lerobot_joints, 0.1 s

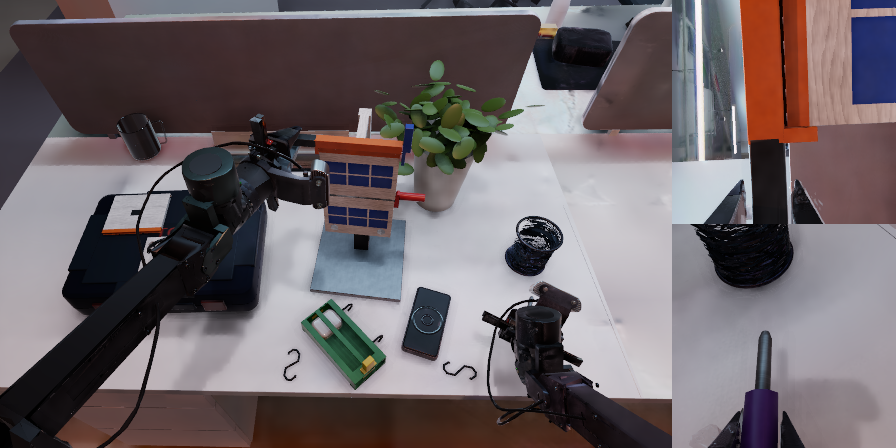R joints 6 83 32 13 20 26, 375 -316 54, 75 -26 -60, -42 -90 -14, 15. L joints -22 96 87 7 4 91, 510 99 371, 90 -44 -5, -4 2 -100, 15. Camera 4 -4 815, 61 6 -79, 5 -100 -3
{"right_j1.pos": 5.6, "right_j2.pos": 82.6, "right_j3.pos": 32.1, "right_j4.pos": 13.0, "right_j5.pos": 20.5, "right_j6.pos": 26.2, "right_grip.pos": 18, "left_j1.pos": -21.9, "left_j2.pos": 95.8, "left_j3.pos": 87.2, "left_j4.pos": 7.1, "left_j5.pos": 4.4, "left_j6.pos": 91.3, "left_grip.pos": 17}

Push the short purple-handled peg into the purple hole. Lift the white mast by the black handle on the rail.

{"right_j1.pos": 10.3, "right_j2.pos": 79.4, "right_j3.pos": 32.4, "right_j4.pos": 16.1, "right_j5.pos": 21.6, "right_j6.pos": 32.1, "right_grip.pos": 0, "left_j1.pos": -22.3, "left_j2.pos": 95.8, "left_j3.pos": 91.3, "left_j4.pos": 5.2, "left_j5.pos": 3.7, "left_j6.pos": 91.1, "left_grip.pos": 0}
